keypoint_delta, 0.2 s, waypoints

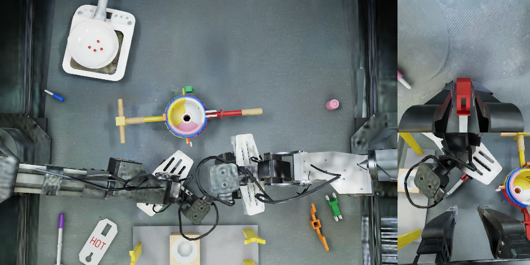R 41 726 -47, -63 77 -11, -13 3 99, 33. L -82 833 -49, -5 100 3, 61 0 79, 17. Camera 849, 0 100 7, 100 0 0

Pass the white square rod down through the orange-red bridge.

R541464464530512475501506488 L500471499494501491509501510
